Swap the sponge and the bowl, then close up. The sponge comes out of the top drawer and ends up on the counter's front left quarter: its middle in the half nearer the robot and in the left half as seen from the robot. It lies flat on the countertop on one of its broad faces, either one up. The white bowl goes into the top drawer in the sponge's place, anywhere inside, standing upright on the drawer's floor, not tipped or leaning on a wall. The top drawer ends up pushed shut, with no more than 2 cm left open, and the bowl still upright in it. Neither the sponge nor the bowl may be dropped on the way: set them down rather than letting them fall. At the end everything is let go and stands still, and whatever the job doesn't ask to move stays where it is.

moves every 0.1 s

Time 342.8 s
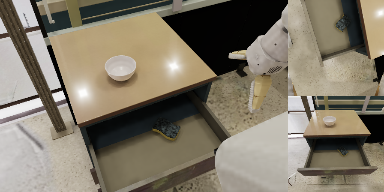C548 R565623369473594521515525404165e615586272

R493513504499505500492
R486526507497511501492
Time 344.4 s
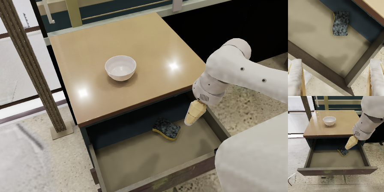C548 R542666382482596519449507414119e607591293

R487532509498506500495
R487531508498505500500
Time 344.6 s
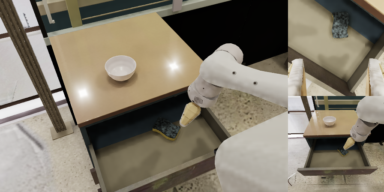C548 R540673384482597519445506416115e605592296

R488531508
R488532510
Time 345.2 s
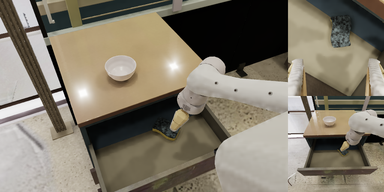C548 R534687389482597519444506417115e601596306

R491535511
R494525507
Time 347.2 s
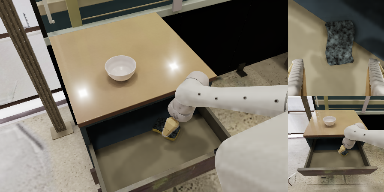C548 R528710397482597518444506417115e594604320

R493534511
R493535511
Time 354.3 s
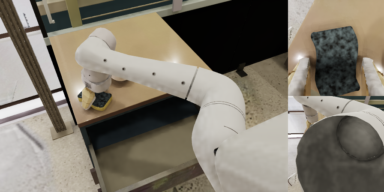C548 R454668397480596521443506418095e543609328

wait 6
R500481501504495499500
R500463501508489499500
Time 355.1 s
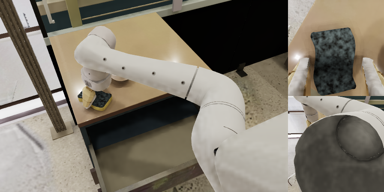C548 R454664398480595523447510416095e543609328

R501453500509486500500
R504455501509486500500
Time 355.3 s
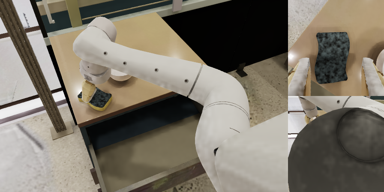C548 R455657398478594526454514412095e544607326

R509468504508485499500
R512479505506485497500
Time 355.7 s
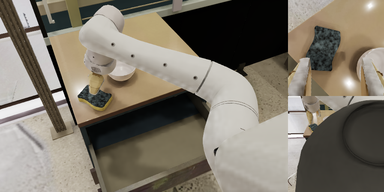C548 R460647401475592530481525405091e548604325

R523497511504483494493e511494496
R524498511505483494500
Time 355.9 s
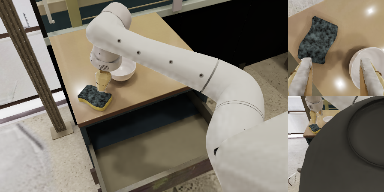C548 R464647403475592530494529405087e550603324

R524500511505483494494
R526500511504483494495
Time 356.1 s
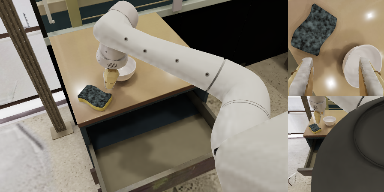C548 R468647405476592530505532405085e552603324

R525501511504483494494
R524501511504483495500
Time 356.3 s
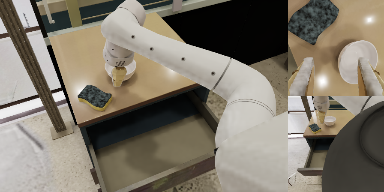C548 R473647407476592530519534408081e555603325

R523501511505483495494
R522501510504484495495
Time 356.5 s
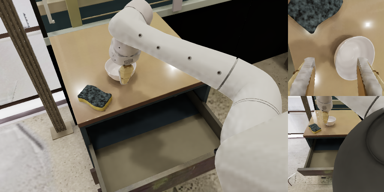C548 R478647410475592530535537414076e559603325

R515501506502490496500
R511501505502491497500e503497497
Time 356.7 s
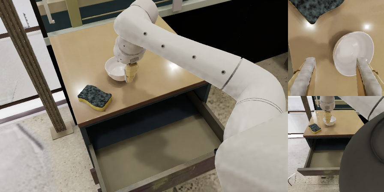C548 R481647411475592530542538418075e560603325

R510502504503488496500e503496497
R511500504503490496500
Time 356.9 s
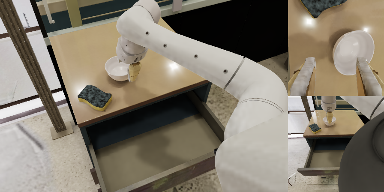C548 R483648412476592530549538422075e560602324

R506500502502495498500
R505502503501498499495
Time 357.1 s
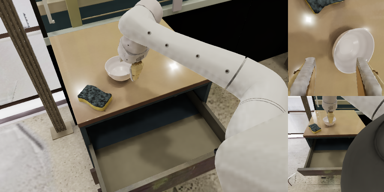C548 R484648413476592530553539424074e561602324

R504503502500498499495
R504504502
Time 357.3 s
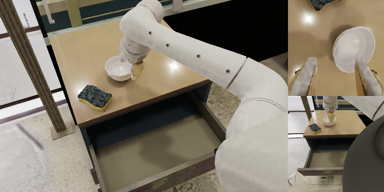C548 R485648414476592530554538425070e562602324

R503504502500499500500
R503504502
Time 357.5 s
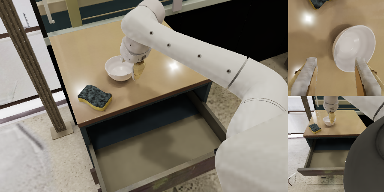C548 R486649414476592530554539425070e562602325

R503505502500498499500
R502504501
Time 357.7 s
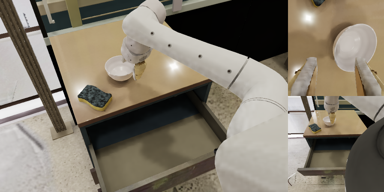C548 R487650415476592530556538426070e562603325

R500502500
hold
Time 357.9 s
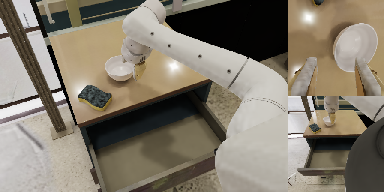C548 R487650415476592530556538426070e562603325

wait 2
R498509501500500500494
R496517504500500500494
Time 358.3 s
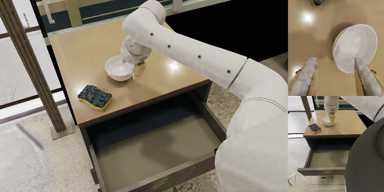C548 R486650415476592530556539427068e562603325

R496522505499500500492
R497522506499500500495
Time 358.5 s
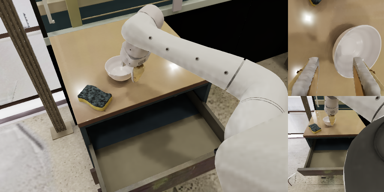C548 R485655417475592530556539427062e561604326

R497522505499500499492
R496522505499500499494
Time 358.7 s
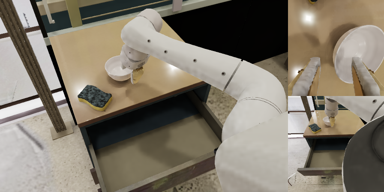C548 R485658418476592529556538426058e561605327

R497514503500500500460
R500506501500500500460
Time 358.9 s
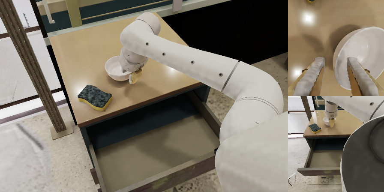C548 R484662419476592529556538426032e560606328

R501501500500500500460
R501500499500500500478
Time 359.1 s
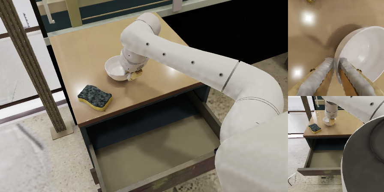C548 R484662419476592529556538426005e560606328

R500500499500500500494
hold
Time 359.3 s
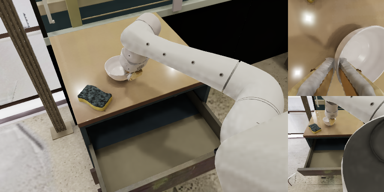C548 R484662418476592529556538426004e561606328

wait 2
R501489497
R502479494
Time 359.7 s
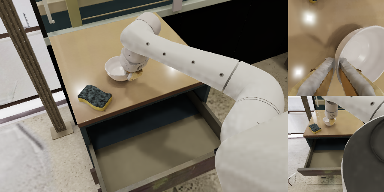C548 R485661417476593529556537426004e561605328

R503466493
R504461492
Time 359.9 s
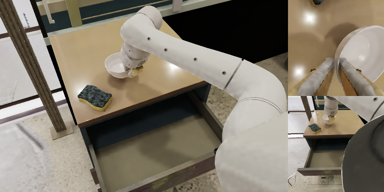C548 R485656416477593528556537426004e561605327

R502474496
R499489499
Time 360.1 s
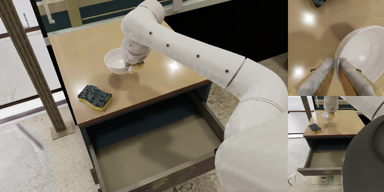C548 R486650415476593529556538426004e561603325

R500498500
R500498501
R500498501
R500498501
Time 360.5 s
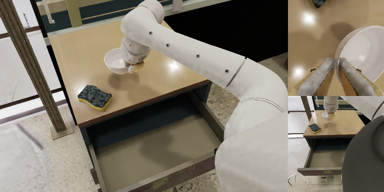C548 R486650415476593529556538426004e561603325

hold
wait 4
R508500487
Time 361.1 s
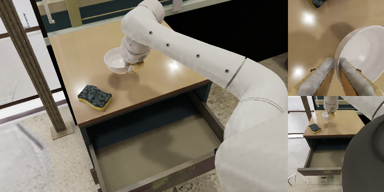C548 R486650415476592529556538426004e561603325

R517500475
R516496478
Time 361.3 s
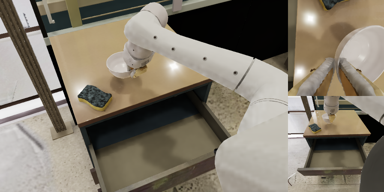C548 R489650409476593529556537426004e567600322

R516495478
R517499473
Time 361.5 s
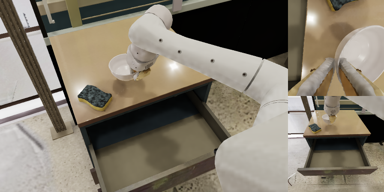C548 R492650405476593529556537426004e572597318

R522498469
R523496469
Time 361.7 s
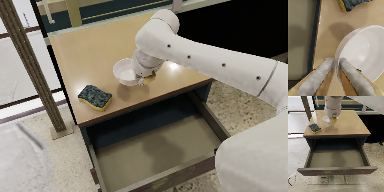C548 R495650400476593529556537426004e576595315

R522497469
R521497469
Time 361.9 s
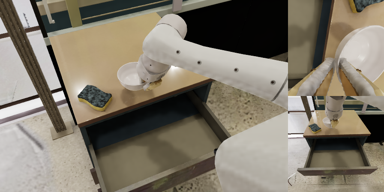C548 R500650392476593529556537426004e584592309

R521498469
R521499469
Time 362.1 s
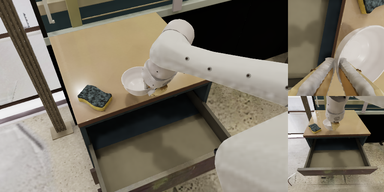C548 R504650386476593529556538426004e589590304

R522499469
R521504469
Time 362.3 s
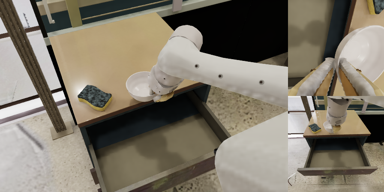C548 R509651380476593529556538426004e594589299

R520509470
R520512471
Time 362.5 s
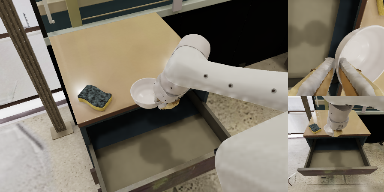C548 R512653374476593529556538426004e598588294

R517519477
R514526481
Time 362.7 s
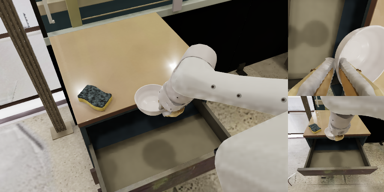C548 R515656371475592529556538426004e601587290

R513530483
R509531489
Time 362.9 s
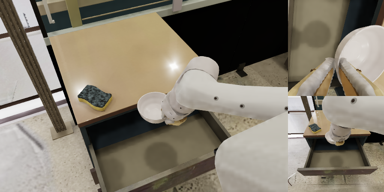C548 R518664367475592529556538426004e603587288

R506534494
R504537497
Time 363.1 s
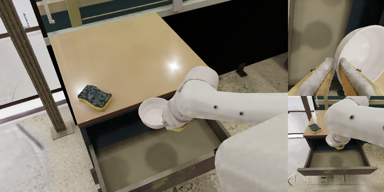C548 R518669367475592530556539426004e604587287

R502538500
R500538502
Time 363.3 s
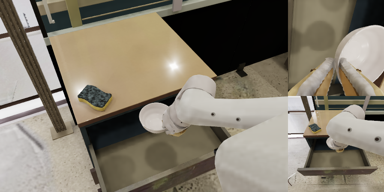C548 R518678367475592530556539426004e602587289

R499539502
R499539502
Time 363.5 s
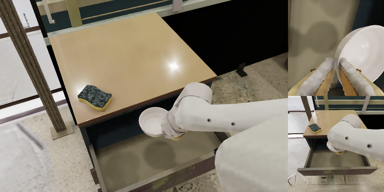C548 R518685368475592530556539426004e600588292

R499539502
R499539503
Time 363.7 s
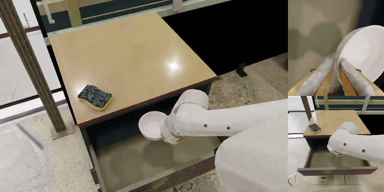C548 R518692369475592530555539426004e598588295

R499539502
R498539502
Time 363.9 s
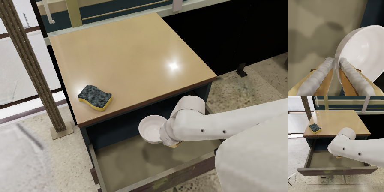C548 R517700370475592530555539426004e596590298

R498538502
R499534501
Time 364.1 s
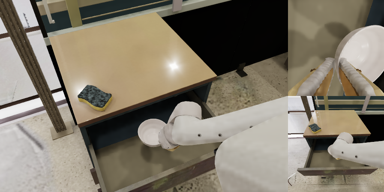C548 R517705370475592530556539426004e594590301

R500529501
R500523501
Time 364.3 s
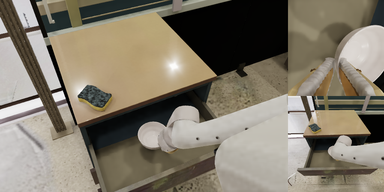C548 R516712371475592530556538426004e591592305

R500519500
R501516500
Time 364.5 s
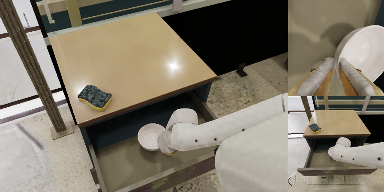C548 R516714371476592530556538426004e590593306

R501513500
R501508500
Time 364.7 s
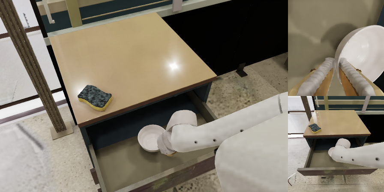C548 R516717371476592529556538426004e589593308

R501507499
R501507499
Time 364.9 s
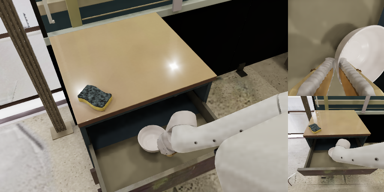C548 R516718371476592529556538426004e588593308

R500508499
R500507500
